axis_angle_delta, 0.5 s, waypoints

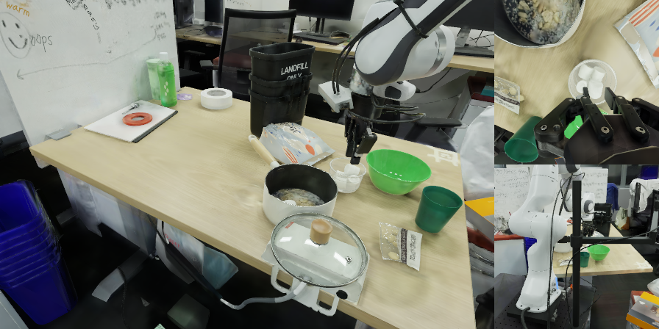R 579 -98 91, -2 1 -100, 81 -58 -2, 34. Camera 255 516 465, 65 -53 -54, -62 -79 4

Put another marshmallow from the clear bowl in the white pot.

position: 0.3 -0.4 -4.2; rotation: -0.37 -0.91 0.17 1.3; gripper: 3.3
